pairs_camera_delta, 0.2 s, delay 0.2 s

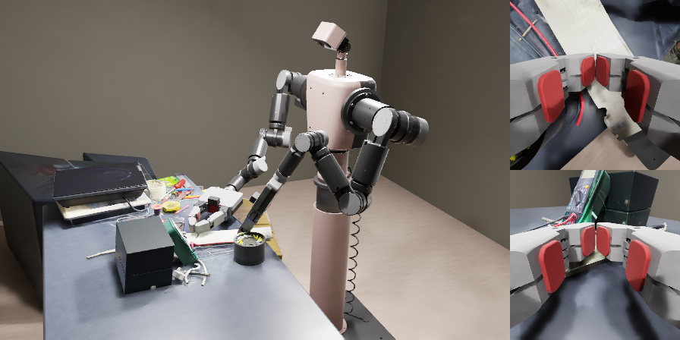R -213 208 1764, -40 43 -81, -92 -15 37, 12. L -44 224 1759, -47 74 47, 37 -32 87, 13. Camera 845, 0 -94 -34

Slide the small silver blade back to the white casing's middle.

R: position x=-2 y=+6 z=+4 rotation rx=-0.1 ry=+0.0 rz=+0.3 | L: position x=+0 y=+0 z=+0 grip=+1
